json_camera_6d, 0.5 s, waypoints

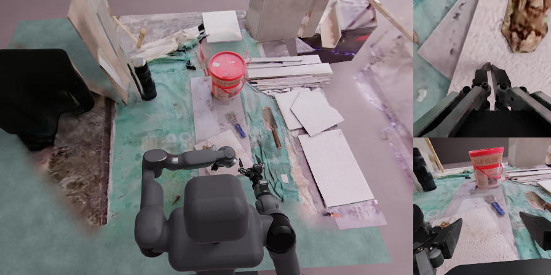R 223 107 1347, -19 -70 69, 98 -19 8, 88. L 50 181 1504, -17 31 94, 67 -67 34, 8. Camera 1442, -2 -47 -88
{"right": {"position": [0.223, 0.107, 1.347], "rotation": [-0.072, -0.689, -0.721, 0.979, -0.187, 0.080], "gripper": 0.088}, "left": {"position": [0.050, 0.181, 1.504], "rotation": [-0.726, -0.681, 0.093, 0.667, -0.665, 0.336], "gripper": 0.008}}

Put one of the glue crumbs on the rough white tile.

{"right": {"position": [0.223, 0.107, 1.347], "rotation": [-0.072, -0.689, -0.721, 0.979, -0.187, 0.080], "gripper": 0.088}, "left": {"position": [0.049, 0.179, 1.504], "rotation": [-0.727, -0.681, 0.089, 0.665, -0.667, 0.336], "gripper": 0.000}}
